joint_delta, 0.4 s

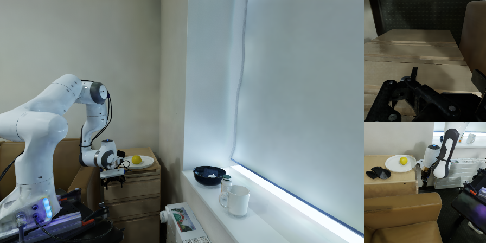R joints 29 53 -1 -123 0 186 -27, 481 262 96, 15 9 -98, -80 60 -7, 85. Camera -207 -846 709, 78 61 -13, 62 -79 0

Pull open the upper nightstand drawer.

R852480289446633456658499
